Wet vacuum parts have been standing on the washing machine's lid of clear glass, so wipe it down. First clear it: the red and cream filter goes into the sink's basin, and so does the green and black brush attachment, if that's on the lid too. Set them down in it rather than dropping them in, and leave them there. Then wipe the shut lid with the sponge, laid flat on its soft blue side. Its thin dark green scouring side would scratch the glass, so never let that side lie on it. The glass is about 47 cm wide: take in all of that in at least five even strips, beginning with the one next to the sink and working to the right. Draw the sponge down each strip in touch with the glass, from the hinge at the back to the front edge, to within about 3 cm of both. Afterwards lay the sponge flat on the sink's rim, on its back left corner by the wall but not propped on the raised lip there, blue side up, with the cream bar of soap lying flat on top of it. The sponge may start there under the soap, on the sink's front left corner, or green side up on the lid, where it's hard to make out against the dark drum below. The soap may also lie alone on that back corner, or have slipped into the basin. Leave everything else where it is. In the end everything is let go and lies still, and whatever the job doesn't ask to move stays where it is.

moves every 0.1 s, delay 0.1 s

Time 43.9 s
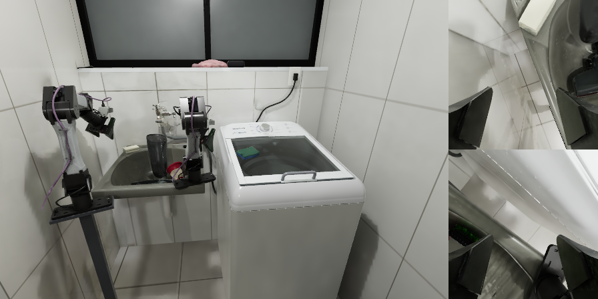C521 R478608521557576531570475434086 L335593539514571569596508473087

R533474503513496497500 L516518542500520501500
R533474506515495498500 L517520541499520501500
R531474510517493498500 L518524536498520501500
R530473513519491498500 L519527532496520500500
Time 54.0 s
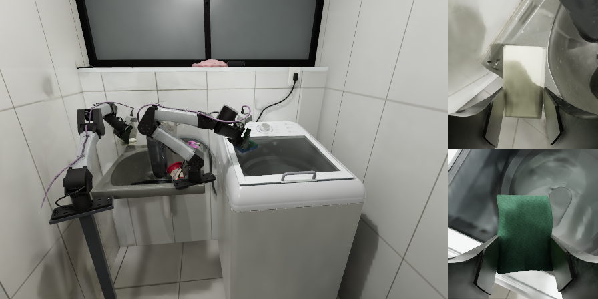C521 R528593501575544550551511415064 L348614573537581545569508428050

L504499472501485500490
L501479475507479502490
R500499510500504500490 L501466477512475505490
R499497521500507501490 L501464480514473506490
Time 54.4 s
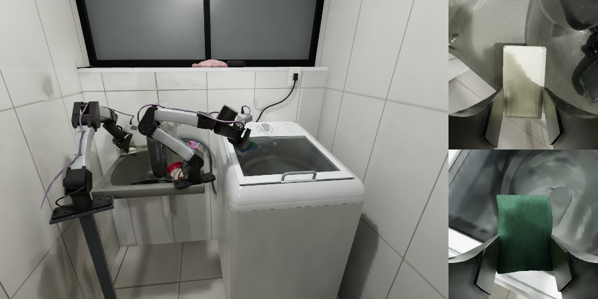C521 R528593501575544550550511414064 L350623559535585540577498436050

R498496532500511501490 L501472477512471505490
R502494531501517501490 L499481473509470504490
R506492527501523501490 L497486470508469504490
R510490523502527500490 L496486468507468504490
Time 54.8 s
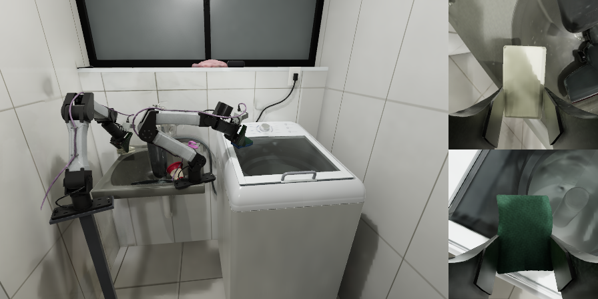C521 R523592515573546550551510415064 L353618548523583550589503455050

R511492523502529501490 L497484467508468504490
R510493522502530501490 L497483467508468504490
R508490523503531500490 L496485465508467504490
R506491523503531499490 L495488464508467504490
